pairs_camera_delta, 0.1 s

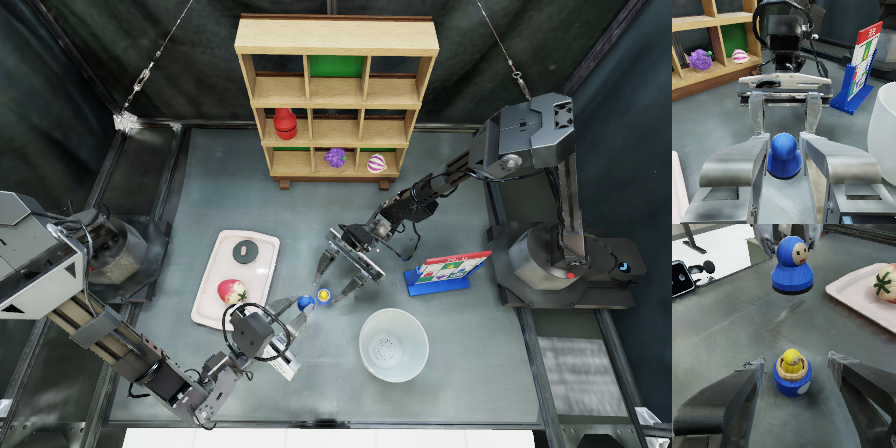R -21 140 696, -65 76 -9, -74 -60 30, 47. L -62 147 609, 64 -52 56, 74 60 -29, 21. Camera 723, 2 -46 -89

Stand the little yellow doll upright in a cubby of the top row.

R: position x=+1 y=-3 z=-5 rotation rx=-0.5 ry=-0.5 rz=+0.6 grip=+1 | L: grip=-21
